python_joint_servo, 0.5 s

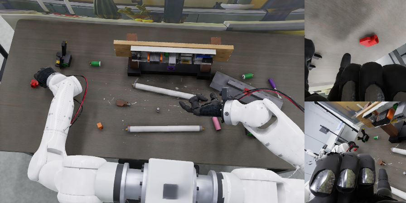R joints -87 -17 75 -137 -151 -11 -45, 354 -88 316, 88 22 -42, 34 -91 23, 91, tips -53 -97 202, -43 -216 199, 2 -128 109, 15 -127 98, 24 -125 89. L joints 83 -52 -81 -80 69 46 -37, 460 538 58, 28 -7 -96, 24 97 0, 49, tips -27 128 197, -16 185 192, -18 123 105, -6 123 93, 0 126 80. Camera -41 48 1253, 34 1 -94, 7 -100 1
right.servo_j([-1.514, -0.296, 1.312, -2.388, -2.631, -0.187, -0.789])
right.gripper.move(0.091)
right.move_thumb(-0.053, -0.097, 0.202)
right.move_index(-0.043, -0.216, 0.199)
right.move_middle(0.002, -0.128, 0.109)
right.move_ring(0.015, -0.127, 0.098)
right.move_little(0.024, -0.125, 0.089)
left.servo_j([1.453, -0.904, -1.409, -1.398, 1.200, 0.805, -0.643])
left.gripper.move(0.049)
left.move_thumb(-0.027, 0.128, 0.197)
left.move_index(-0.016, 0.185, 0.192)
left.move_middle(-0.018, 0.123, 0.105)
left.move_ring(-0.006, 0.123, 0.093)
left.move_little(0.000, 0.126, 0.080)

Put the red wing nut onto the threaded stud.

right.move_thumb(-0.053, -0.098, 0.202)
left.servo_j([1.471, -0.926, -1.514, -1.331, 1.132, 0.768, -0.510])
left.gripper.move(0.051)
left.move_thumb(-0.026, 0.128, 0.196)
